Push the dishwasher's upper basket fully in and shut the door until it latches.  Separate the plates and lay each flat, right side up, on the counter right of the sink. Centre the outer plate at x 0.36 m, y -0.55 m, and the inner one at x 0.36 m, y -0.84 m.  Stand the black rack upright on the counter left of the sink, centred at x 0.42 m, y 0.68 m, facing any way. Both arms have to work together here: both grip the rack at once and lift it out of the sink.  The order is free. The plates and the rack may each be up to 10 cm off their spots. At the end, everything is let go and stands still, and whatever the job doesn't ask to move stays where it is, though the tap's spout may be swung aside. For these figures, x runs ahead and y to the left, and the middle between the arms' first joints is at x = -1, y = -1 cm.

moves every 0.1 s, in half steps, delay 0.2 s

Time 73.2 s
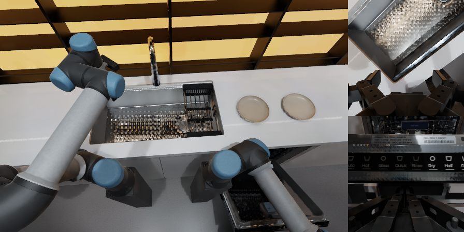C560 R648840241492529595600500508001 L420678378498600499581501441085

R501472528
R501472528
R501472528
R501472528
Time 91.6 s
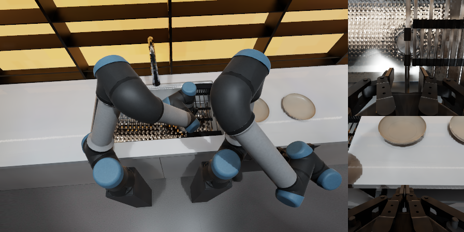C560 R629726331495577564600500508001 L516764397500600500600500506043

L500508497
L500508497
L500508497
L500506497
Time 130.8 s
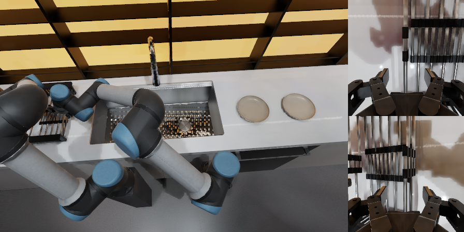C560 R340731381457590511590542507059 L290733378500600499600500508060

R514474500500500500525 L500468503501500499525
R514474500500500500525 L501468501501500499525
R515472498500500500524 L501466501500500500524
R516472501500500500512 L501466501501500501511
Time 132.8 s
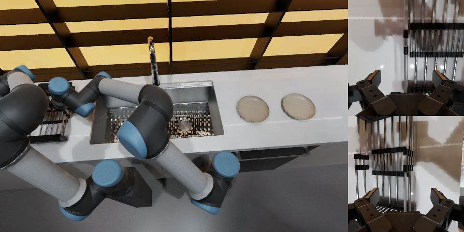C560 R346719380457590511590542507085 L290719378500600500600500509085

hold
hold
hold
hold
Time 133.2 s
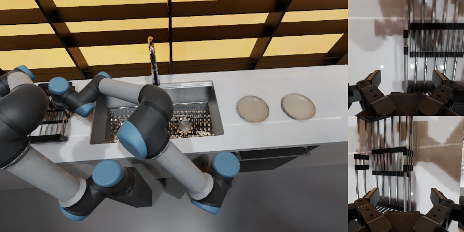C560 R346719380457590511590542507085 L290719378500600500600500509085

done
